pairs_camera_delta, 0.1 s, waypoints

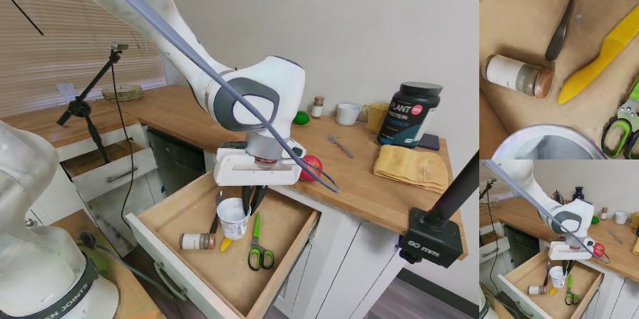R 23 126 490, -19 88 44, 94 3 34, 5. Camera 376, -1 -85 -53

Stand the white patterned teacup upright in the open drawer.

position x=-25 y=+90 z=+14 rotation rx=+2.0 ry=-1.3 rz=-1.4 grip=-5
